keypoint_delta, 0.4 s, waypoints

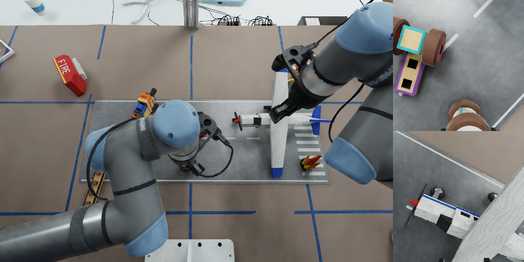R 250 519 239, -3 100 0, 88 3 47, 48. L -30 611 126, 1 100 0, 68 -1 -73, 52. Camera 691, 1 94 35, 100 -1 0

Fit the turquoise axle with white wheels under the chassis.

R519518363426469522396481571 L547460502542475489620491441
